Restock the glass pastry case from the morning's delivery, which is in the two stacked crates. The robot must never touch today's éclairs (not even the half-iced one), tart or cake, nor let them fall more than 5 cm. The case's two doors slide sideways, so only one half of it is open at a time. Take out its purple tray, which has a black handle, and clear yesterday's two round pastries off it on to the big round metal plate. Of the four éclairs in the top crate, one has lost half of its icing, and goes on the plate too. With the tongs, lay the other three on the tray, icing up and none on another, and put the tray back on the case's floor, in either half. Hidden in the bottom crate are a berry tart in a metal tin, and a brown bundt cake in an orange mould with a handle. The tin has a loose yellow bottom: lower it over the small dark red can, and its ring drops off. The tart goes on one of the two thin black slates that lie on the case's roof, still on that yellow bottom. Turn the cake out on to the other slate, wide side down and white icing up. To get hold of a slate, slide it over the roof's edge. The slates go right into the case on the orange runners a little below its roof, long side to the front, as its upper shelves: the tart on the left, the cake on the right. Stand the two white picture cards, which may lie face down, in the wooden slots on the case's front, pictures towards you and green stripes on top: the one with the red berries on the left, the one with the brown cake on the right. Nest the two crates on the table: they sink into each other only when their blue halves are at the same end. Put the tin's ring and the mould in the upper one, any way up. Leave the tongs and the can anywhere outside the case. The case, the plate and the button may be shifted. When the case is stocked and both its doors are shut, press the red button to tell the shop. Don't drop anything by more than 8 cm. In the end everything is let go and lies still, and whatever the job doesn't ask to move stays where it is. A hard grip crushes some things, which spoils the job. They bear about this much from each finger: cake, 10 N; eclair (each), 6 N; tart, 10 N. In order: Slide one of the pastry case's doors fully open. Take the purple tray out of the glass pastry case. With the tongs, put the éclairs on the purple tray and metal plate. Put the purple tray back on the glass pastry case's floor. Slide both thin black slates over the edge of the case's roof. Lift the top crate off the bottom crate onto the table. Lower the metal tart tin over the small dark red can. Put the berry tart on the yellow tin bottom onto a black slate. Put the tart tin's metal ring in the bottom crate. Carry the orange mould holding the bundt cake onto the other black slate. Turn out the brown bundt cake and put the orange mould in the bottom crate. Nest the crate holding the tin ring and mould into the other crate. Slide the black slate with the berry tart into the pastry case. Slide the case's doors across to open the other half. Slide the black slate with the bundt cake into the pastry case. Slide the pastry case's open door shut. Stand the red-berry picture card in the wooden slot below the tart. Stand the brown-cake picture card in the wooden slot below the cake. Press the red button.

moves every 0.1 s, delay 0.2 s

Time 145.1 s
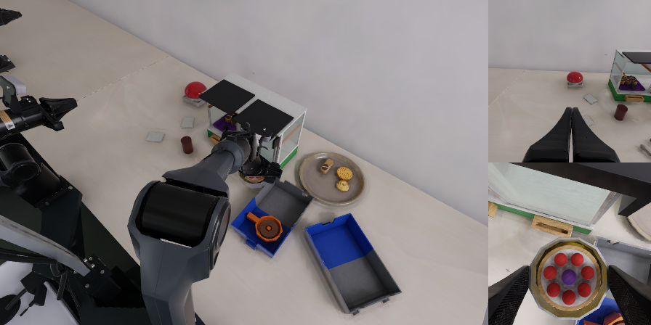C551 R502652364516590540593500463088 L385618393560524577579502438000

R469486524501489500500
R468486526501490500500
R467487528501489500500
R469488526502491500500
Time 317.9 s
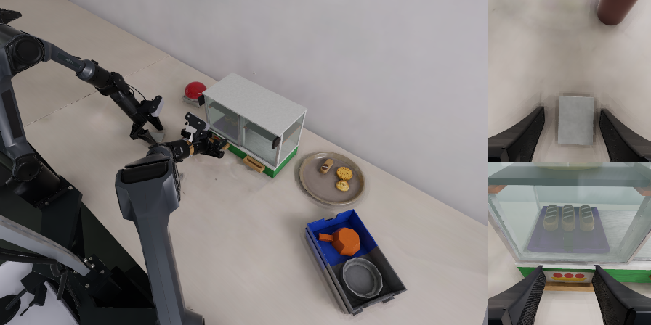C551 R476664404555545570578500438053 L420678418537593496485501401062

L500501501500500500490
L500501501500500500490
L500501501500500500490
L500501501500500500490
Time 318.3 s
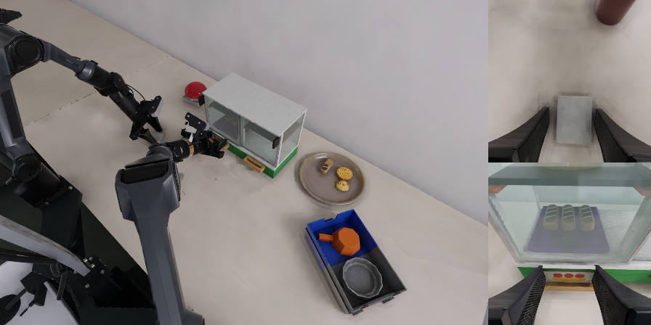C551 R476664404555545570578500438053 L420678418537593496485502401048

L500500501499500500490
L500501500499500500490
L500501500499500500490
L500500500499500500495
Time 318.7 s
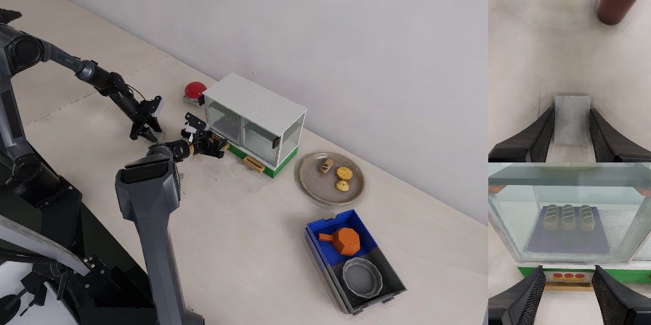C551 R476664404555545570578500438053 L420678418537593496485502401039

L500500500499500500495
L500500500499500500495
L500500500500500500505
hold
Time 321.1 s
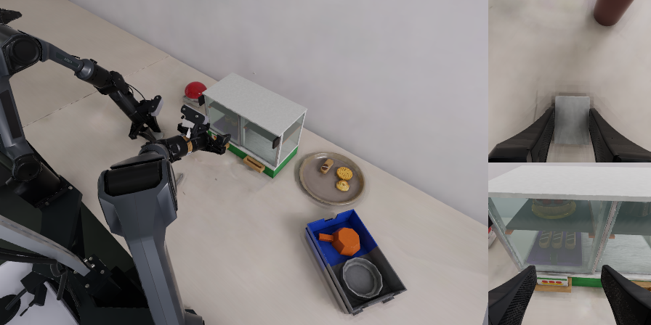C551 R481639394554534577582499443074 L421673415536593494490497401039

R512447492511492488500 L528459490495483492500
R510453490510493488500 L526463491494484492500
R507469492507496492500 L519470496496489493500
R506469491507496492500 L520469495496489492500
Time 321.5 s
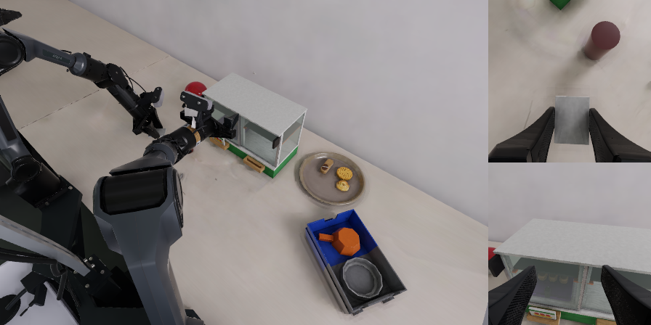C551 R484623392549520585587496451074 L427665410540591494505491400039

R506466488508495491500 L521466493496488491500
R506460485509494489500 L524463490494486491500
R504452480511491487500 L526459484491483490500
R501447476512490485500 L527455479489482490500
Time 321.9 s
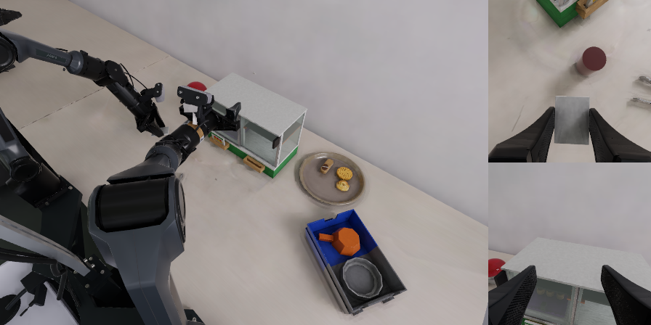C551 R485611389544507590590491457074 L432659406545589493518484403039

R496446471513488484500 L528451475487481489500
R492447468513487483500 L527451472486481489500
R488453465512486483500 L525451471485481489500
R484459463511486483500 L523451469484482489500
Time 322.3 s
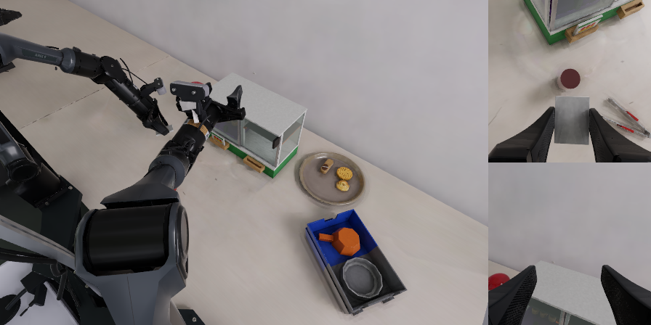C551 R484594380530489595593481468074 L440649397553584491535469412039

R481467462509486484500 L520453469483484489500
R479473462508487484500 L517455470483485490500
R483481470506490488500 L513462477487489492500
R481487470505490488500 L511463476487490492500
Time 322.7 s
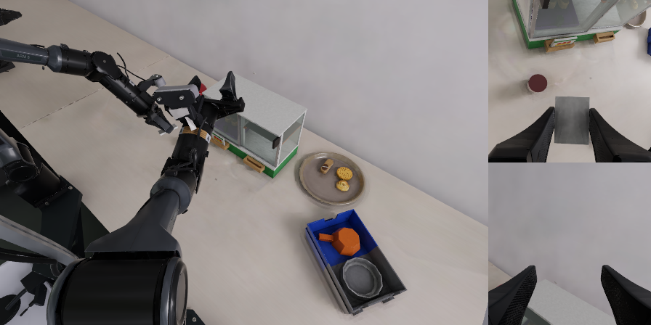C551 R480584369514477596593468479074 L445639388560579487545453424039

R479490468505489488500 L510461474486490492500
R481492471504490489500 L509463477488491492500
R479495469504489489500 L508462475487491493500
R477499466503489488500 L507462473486491493500
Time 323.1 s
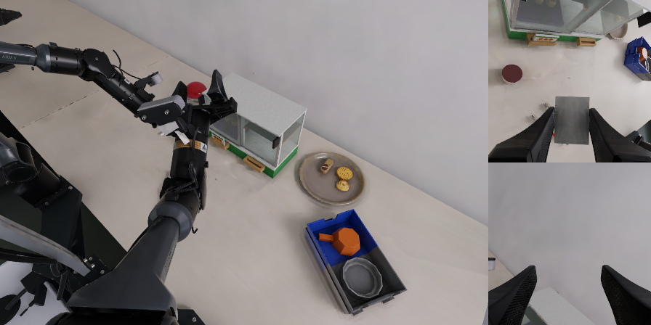C551 R474579360500472596589457488074 L447632380565574483551441437039

R478501469502490490500 L506464475486492494500
R476505468501490489500 L504463474485492494500
R475509467501489488500 L503462473485493494500
R476511469500490489500 L503462474486493493500
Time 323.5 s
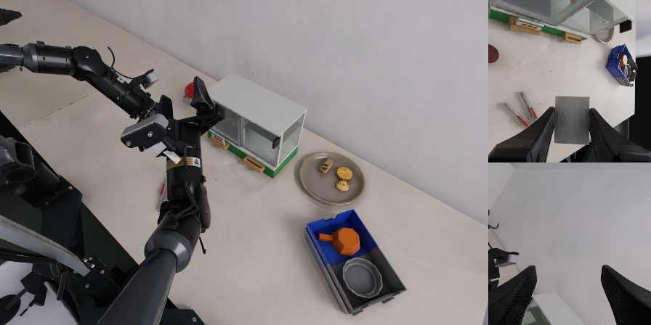C551 R466579348484471594583444497074 L449625371568570477555431453039

R475515468500489489500 L502462473485493494500
R475518468499489489500 L501462472484493494500
R477518470499490490500 L499464474484494495500
R477521471498490490500 L497461470483495495500
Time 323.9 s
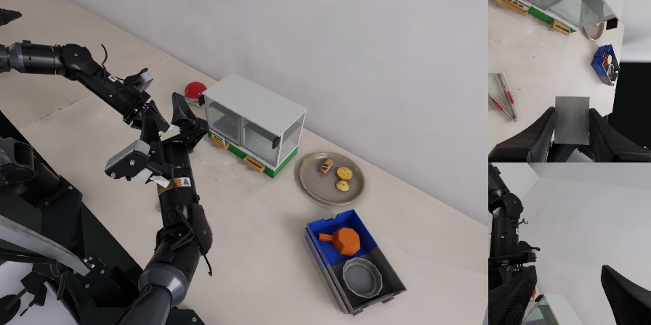C551 R459583338469475592574433506074 L449618362572564472557423470039

R477524470497491490500 L495459467481495495500
R483519478497493493500 L496464473485496495500
R485520480497493493500 L494464473483496496500
R487520482497494494500 L493464472483496496500
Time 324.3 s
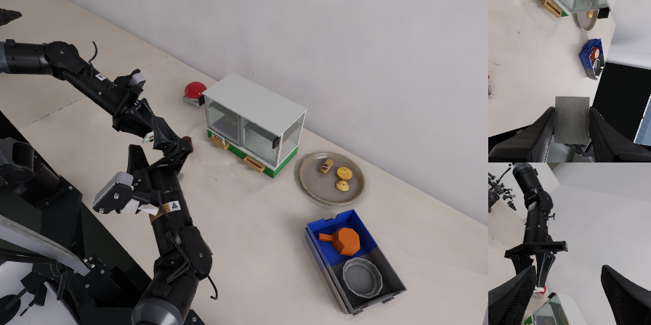C551 R452589329459481589565425514074 L448610353574558465557419487039

R489516486497495496500 L494467477486497496500
R490514488497496497500 L493468478487498496500
R492513490497497498500 L493470480488498497500
R494513491497497498500 L493471481489498497500
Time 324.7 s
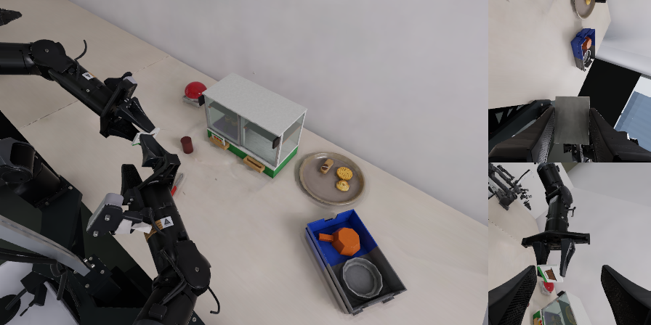C551 R449593325454485587559421518074 L447605346575553460558419502039

R497511495497498499500 L493473483490499497500
R498507497 L493474485491499496500
R498503498 L494475487492500496500
R499502498 L494476489493500496500
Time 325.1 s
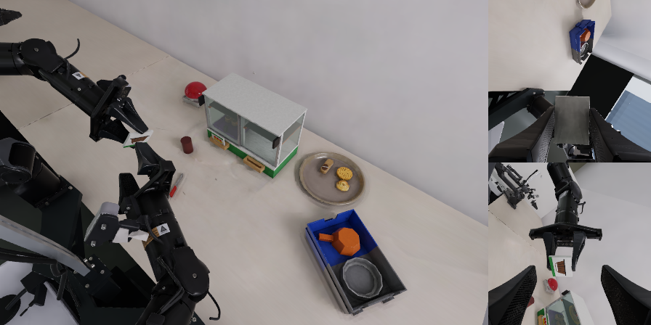C551 R448596323452488587556420520074 L445602342575550456559420511039

R499503499 L494477490494500496500
R499503499 L494477490495500496500
R499502499 L494477490495500496500
L495478491495500496500
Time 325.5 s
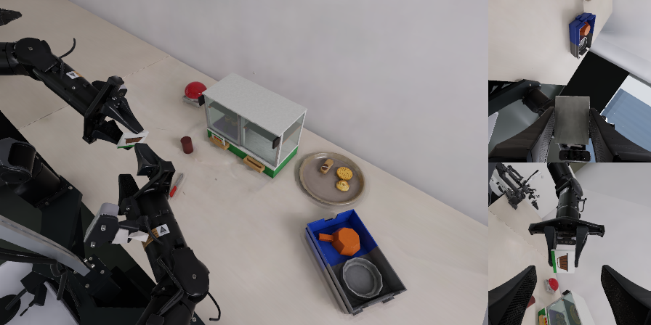C551 R448596323452488587557420521074 L444600340575548454560421516039

L496479493497500495500
L497481495498500495500
L497482496499500495500
L497482497499500495500
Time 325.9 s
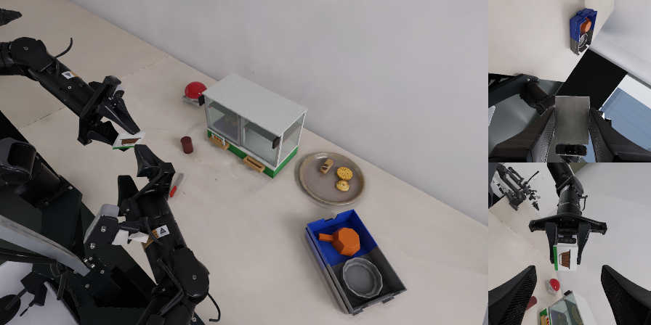C551 R448596323451488587557421521074 L444599338575547453560422518039

L497483497499500495500
L497483497499501495500
L498486498499501496500
L499490500500500497500
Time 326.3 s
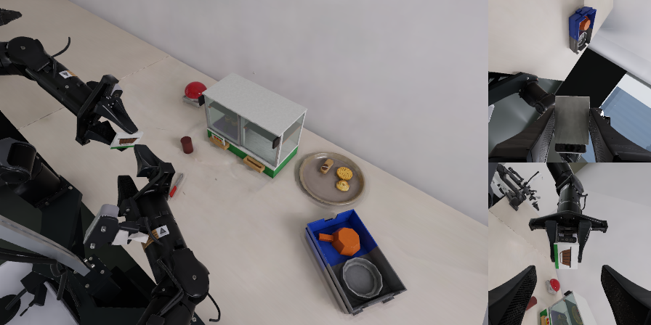C551 R448596323451488587557421521074 L443597337575545453559422519039

L500493501
L501496501
L501498501
hold
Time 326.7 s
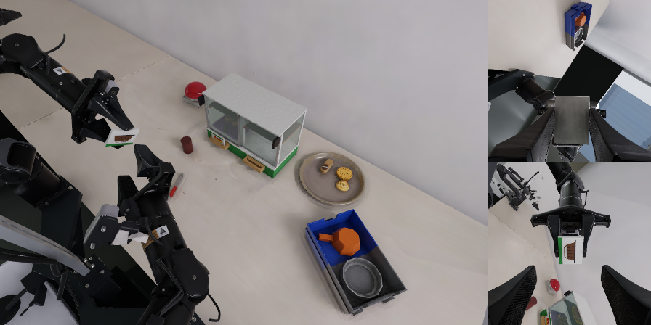C551 R448596323451488587557421521074 L443595336576543452557420519039

hold
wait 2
R500499502504502494500 L500501500495497503500
R499497503507503488500 L500500500489494506500
R499496504509504482500 L500499500484492508500
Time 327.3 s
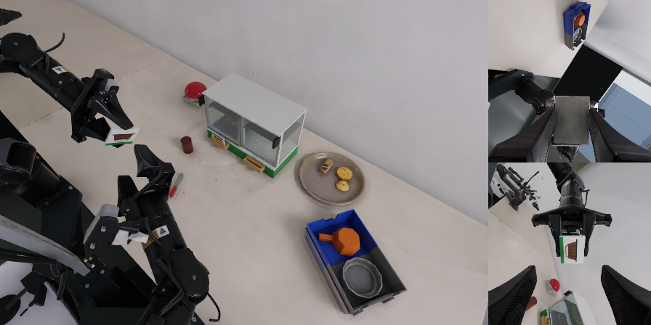C551 R448596323452487587556419519074 L443594336576543452558421521039

R499496506509505479500 L500499499482491509500
R499494507509505479500 L500499499481491509500
R499493507510505478500 L499499499481490509500
R499492506510505479500 L499500499480490510500
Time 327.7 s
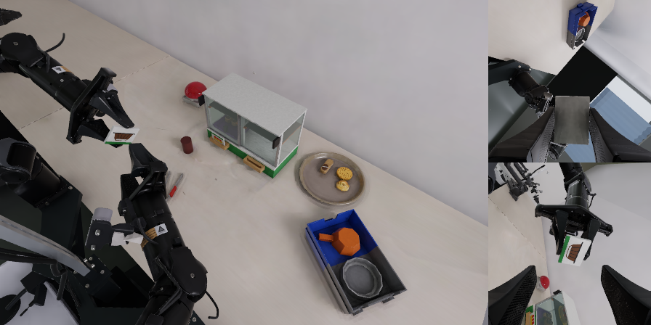C551 R447596324452489587541409511074 L443593336577542451561430537039

R499492506510505479500 L499501499480490510500
R499492506510505479500 L500501500480490510500
R499491506511504478500 L500501500480490510500
R499491506511504478500 L501500500481490510500
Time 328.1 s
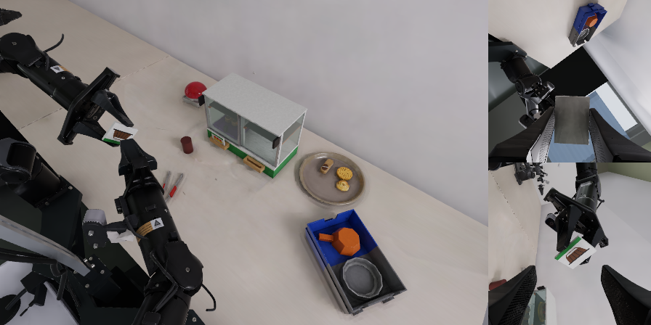C551 R446595325453491588517401499074 L442593335577539450563447557039

R498491505510504478500 L501501500481489510500
R497492505510504478500 L501501501480489510500
R498493506510504479500 L500501501480490510500
R497492510507503485500 L500501500486493507500
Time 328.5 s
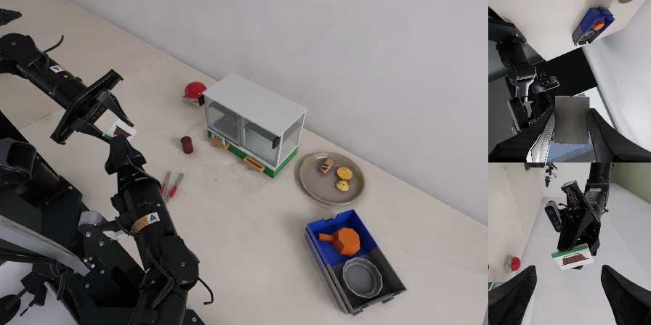C551 R445593326453493588496401490074 L443592336579538451561464570039

R495493514504502492500 L500502500492495504500
R496493511502502497500 L500503501496497502500
R497496513 L500503501497498501500
R497497513 L500503500498499501500
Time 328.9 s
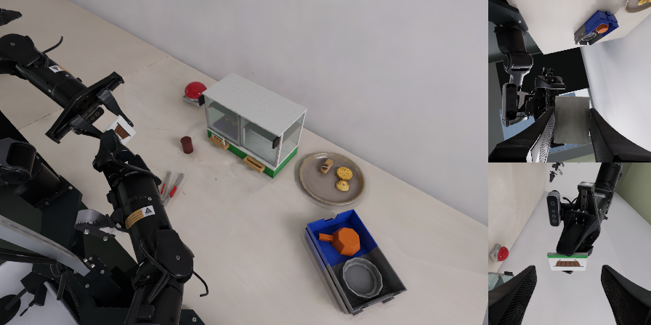C551 R444591328454491588485403483074 L443591335579537451559474577039

R496497513 L501503500
R497498510 L501502501
R497498510
R496498510
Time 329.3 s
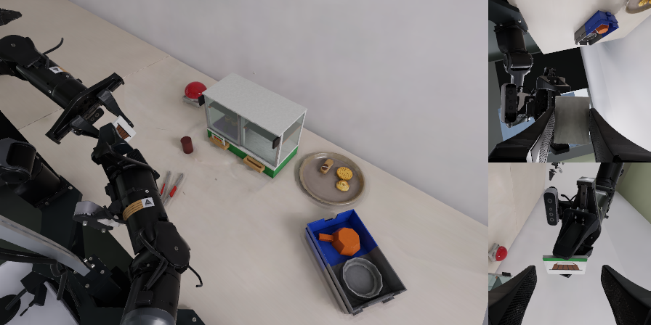C551 R443590331454491589485403483074 L443592335579537451559475577039

R495498511
R496498511
R497498509
R498499506
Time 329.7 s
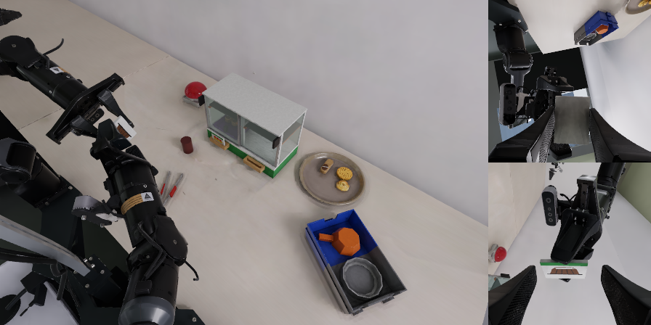C551 R442590333454492589485403483074 L443592336579536451558476577039

R498499504
R499499504
R499499504
R499499503
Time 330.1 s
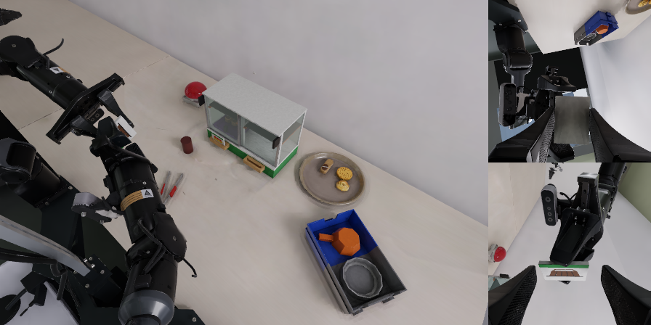C551 R442590334455492589485403483074 L443592336579536451558476577039

R499499502
hold
hold
R500500501501500499495
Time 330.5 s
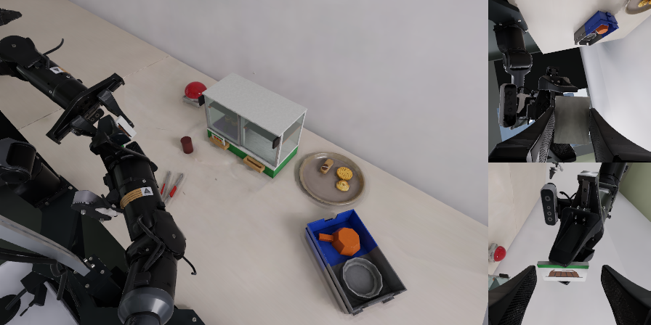C551 R442590335455492589484403483074 L443592336579536451558476577039

R500500500501500500495
R500500500501500500490
R500499499501500501490
R499499499500499501490
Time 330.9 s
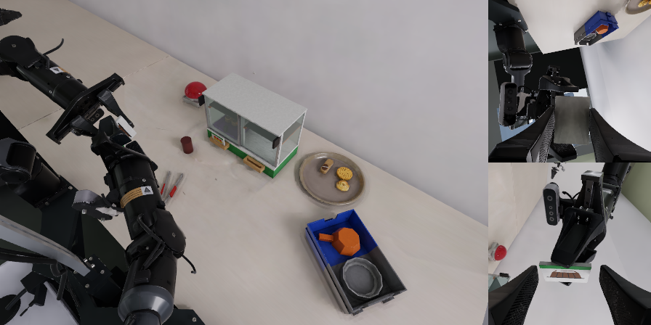C551 R442591335455493589483403484067 L443592336579536451558476577039

R499499499500499501490
R499499499500499501490
R499499499500499500490
R499499499501499500490
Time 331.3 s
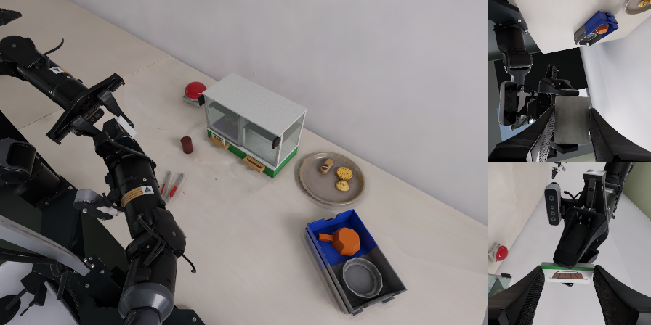C551 R442591335455494589483403485054 L443592336579536451558476578039

R499499499501499500495
R499498499501500500495
R499499499501500500495
R499499499501500500505
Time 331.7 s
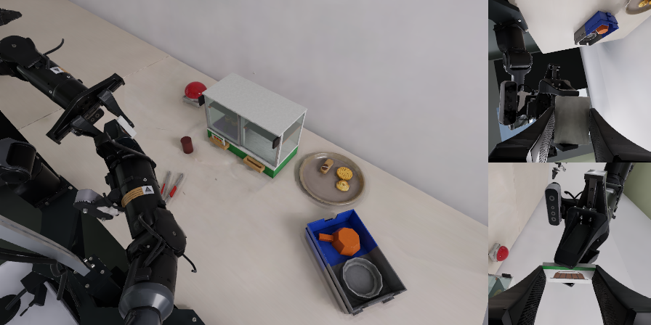C551 R442591335455494589483403485053 L443592336579536451558476578039

hold
hold
L500500500500500500527
L500500500500500500527
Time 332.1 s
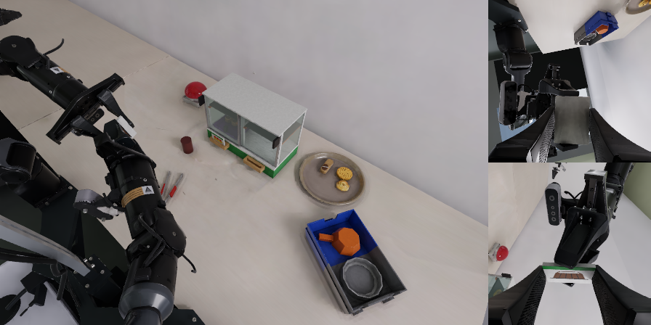C551 R442591335455493589483403484053 L443592335579536451558476577039

L500500500500500500517
R502502501
R503503501
R502503501
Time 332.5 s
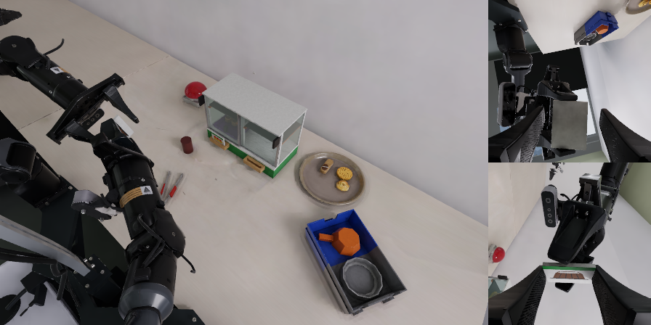C551 R441590335454492588484403482053 L443592336579536451558476577065

R502503501
R502502501
R502502501
R501502501 L490496507
L481493514501499500500
R508502492498501502500 L484501525510500500500
R515503483497501505500 L491512529518501501500
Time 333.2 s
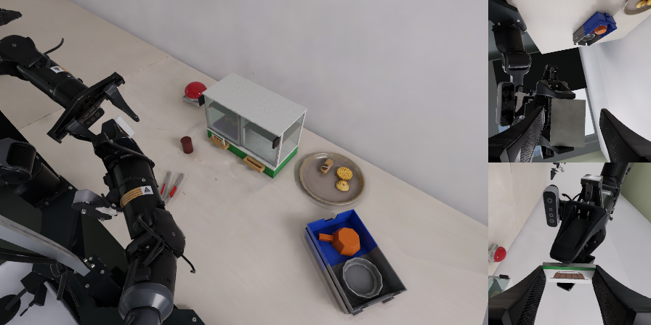C551 R441591335454493589483403483053 L442591339581536453556476579065

R519505491495503511500 L500520533523502502500
R518506503493505516500 L506523536526503502500
R512502507495503513500 L505516524518503501500
R513500510495504515500 L504517525518503501500
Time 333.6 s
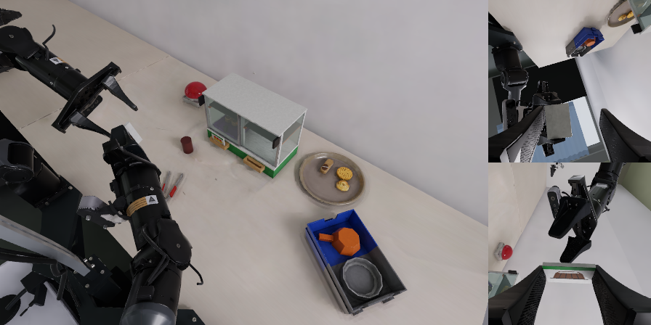C551 R446592332459493591492401489053 L440596349580546461557462573065

R516502514495506518500 L504518529520503502500
R512501511496504514500 L504513524517503501500
R515502513496506516500 L504515529519503502500
R518504514495506517500 L503516533521503502500
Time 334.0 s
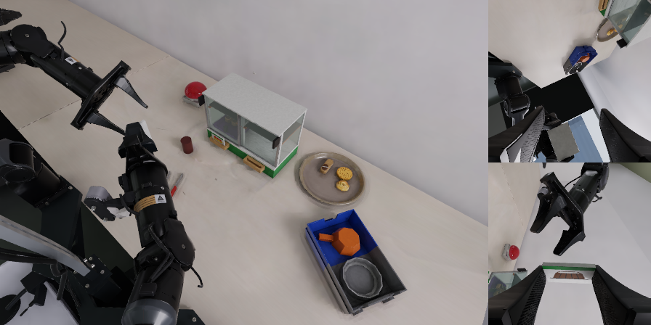C551 R451592336466492594510401495053 L442603357577555468561450562065

R514503511497505514500 L502513527517503502500
R517504512496506515500 L503513531518503502500
R519506513496507517500 L504514534520504503500
R516505511497506514500 L503511529517504502500
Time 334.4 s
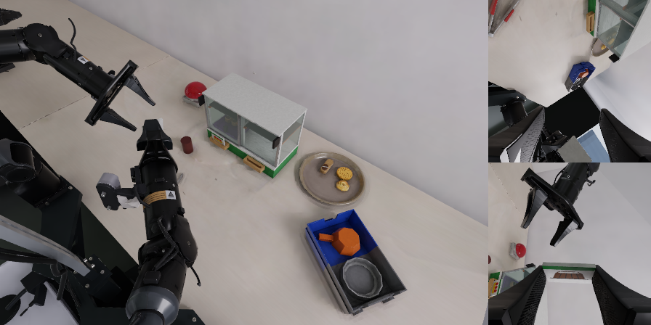C551 R455595339473494596523403500053 L442607365574562475564444552065

R518505511497507515500 L504512533518504503500
R521507511497508516500 L506512537519505503500
R519506510498507514500 L506509533517505503500
R520507510498508514500 L507509535518505503500
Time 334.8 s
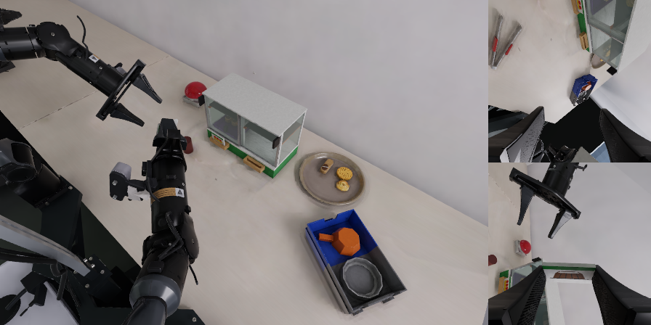C551 R462597343483496598541409503053 L444613376570569484569438536065

R521508510497508515500 L508509538518506504500
R520508509497508514500 L508508536517505503500
R522509508498509514500 L507509539518506504500
R524510508498509515500 L507510541519506505500
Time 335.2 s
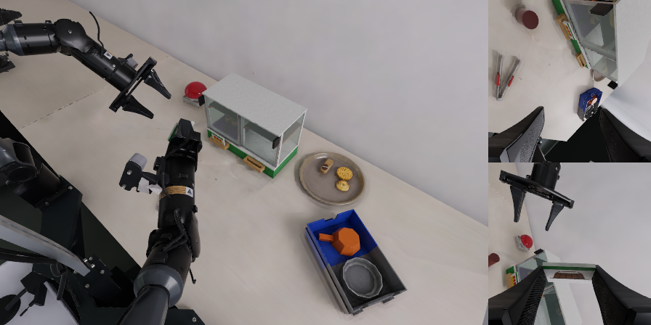C551 R467600346491498600553415503053 L446616386567574491573436524065

R522509508498509513500 L506508538517506504500
R523511507498509514500 L505509539517507505500
R524512506498510514500 L504510541518507505500
R522510506499510513500 L504509538517507505500
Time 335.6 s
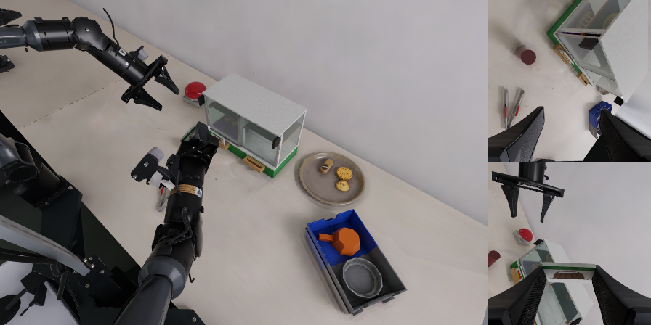C551 R474604348502502600566425500053 L448621399562578500578438507065

R523511506499510513500 L503511540517507506500
R525512507499511513500 L503511542517508506500
R522511507500510512500 L502510538516507506500
R522509510500510512500 L501510540516508506500
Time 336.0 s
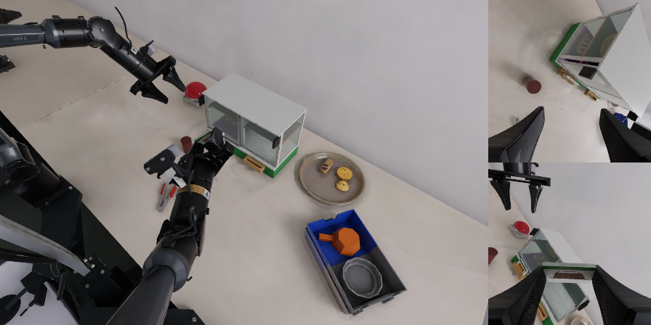C551 R481610350513507599577436495053 L449626411557582507582444492065

R522508513501511513500 L502510542517508507500
R521506514501510512500 L502509541516508506500
R520505517501511512500 L503509542516508506500
R519505520501510512500 L504509544516508506500
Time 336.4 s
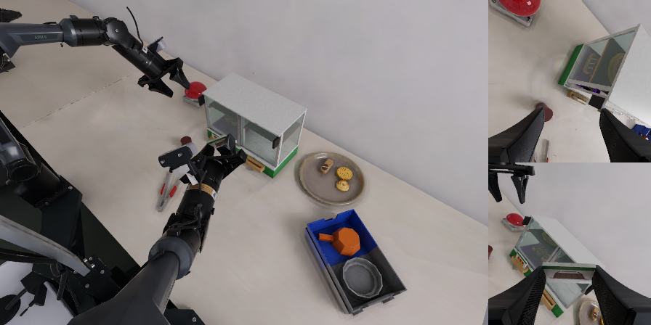C551 R486614352521512597583446488053 L450630422552584514585451479065

R518506523501510512500 L505509546516508506500
R517510523501510512500 L504509547516508507500
R515512523501510512500 L504510547516508507500
R514514523501510512500 L503510547516508507500
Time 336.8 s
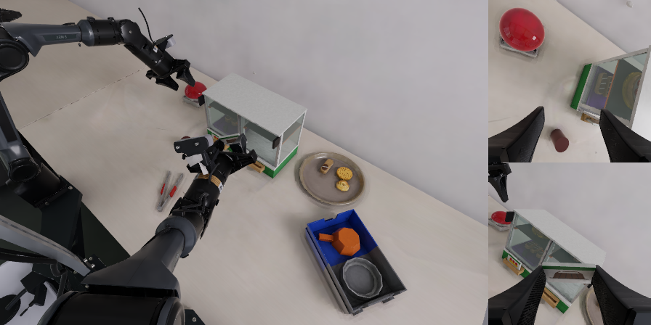C551 R492619359531518593589459478053 L451636437547585522585462464065

R510507517502508508500 L502505534512506505500
R509508517502508508500 L501506533512506505500
R510511519501509508500 L501507537513507505500
R511516521501510510500 L501510542515508506500
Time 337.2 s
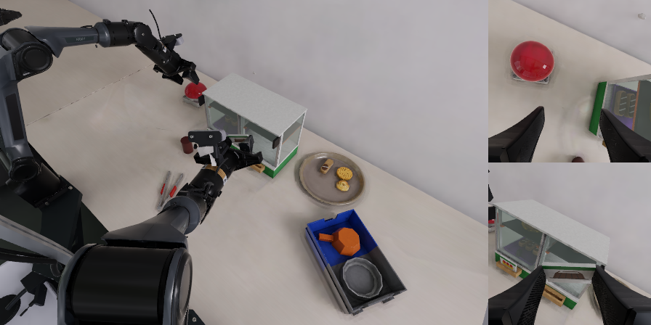C551 R496624365538524589590470470053 L452641448543585529585472454065

R512523522501512512500 L499512545515508508500
R512528523501513513500 L498513545515508508500
R510521519501511510500 L498508534512506506500
R510523517501512510500 L497506530511506506500
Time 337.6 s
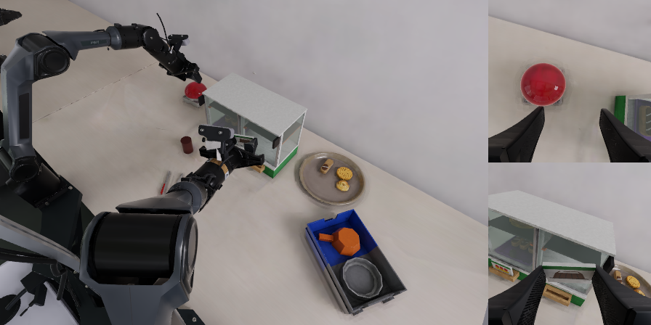C551 R499632370544530584590481460053 L452646459540585535582484446065

R509527517500513510500 L498504528510505505500
R507525515500511509500 L499501524509505504500
R507527512500511509500 L498501521508504504500
R506526511501510508500 L498501519508504503500
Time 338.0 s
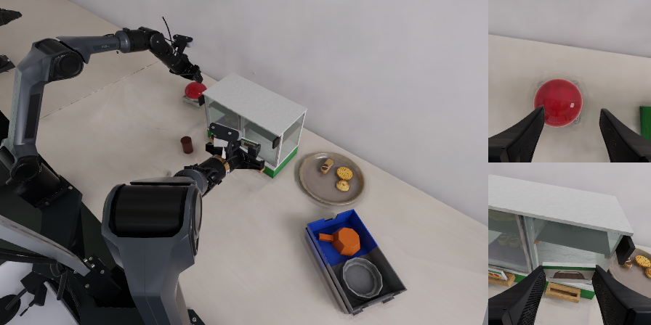C551 R501642375551538577585491448053 L451651467537584540580493440065

R504522510501509507500 L498499516507503503500
R504519509501507504500 L499496512505502502500
R504515508501505502500 L500493508504501501500
R504513508501504501500 L500492505503501500500
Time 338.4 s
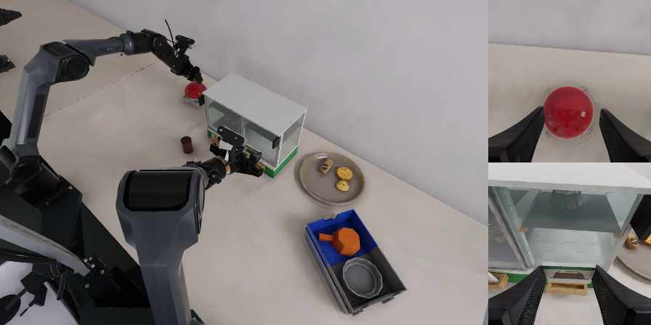C551 R503651378555544571580499440053 L450653471535584542578499438065

R504510507501503500500 L499493503
R503506506 L499493503
R504503505501502499500 L499494503
R504502505 L499494503
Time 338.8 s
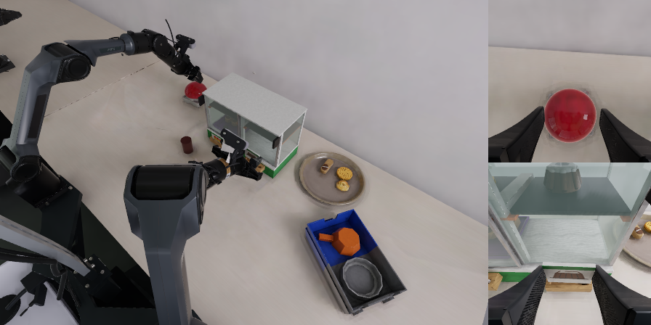C551 R503657379556546569578501437053 L451653472535583543578499437065

R505503506 L500494502
R505504506 L500495502
R505503506 L500495501
R504499505502500497500 L501496501
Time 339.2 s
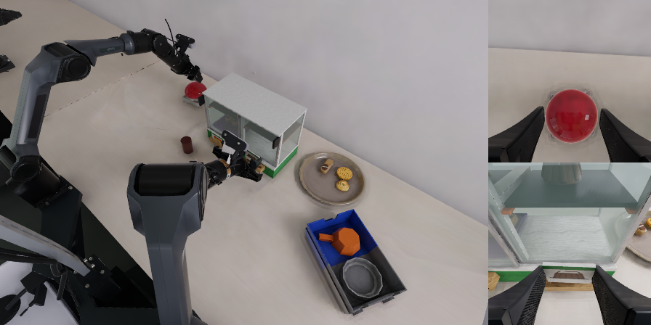C551 R503660380556547568577501436053 L450653473535583543578500437065

R504496505502500497500 L501497501
R504495504502500497500
R504495504502500497500
R503495504501499497500
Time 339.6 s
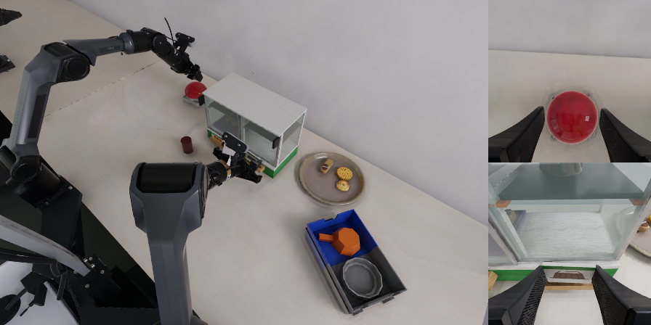C551 R503661380556547568577502436053 L450652473535583544578500437065

R504495504501499497500
R503495503501500497500
R502497502
hold
